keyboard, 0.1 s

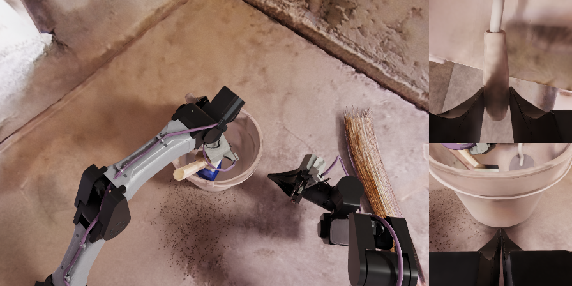R 151 927 375, -87 1 50, 50 3 87, 0. L -53 858 549, -12 76 64, -86 25 -45, 28. Camera 1039, 0 89 45, 100 0 0

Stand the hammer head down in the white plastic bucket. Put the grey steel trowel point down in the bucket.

L> x28
